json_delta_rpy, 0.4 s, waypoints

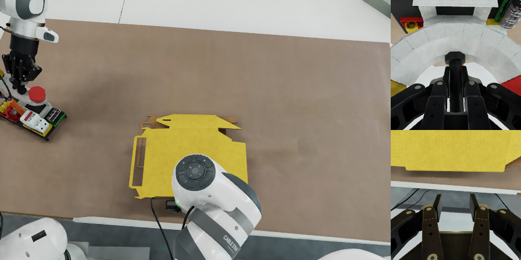R 163 5 128, 1 1 -100, 7 -100 -1, 43. L 507 592 146, -69 26 -68, -36 -93 0, 17. Camera 8 1 965, 43 2 -90, 7 -100 2

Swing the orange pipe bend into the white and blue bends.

{"right": {"position": {"x": 2.9, "y": 0.3, "z": -11.9}, "rotation": {"roll": -0.9, "pitch": 0.4, "yaw": -0.6}, "grip": 0.50}, "left": {"position": {"x": -4.2, "y": 1.4, "z": -4.4}, "rotation": {"roll": -1.0, "pitch": 1.0, "yaw": -1.0}, "grip": 0.00}}
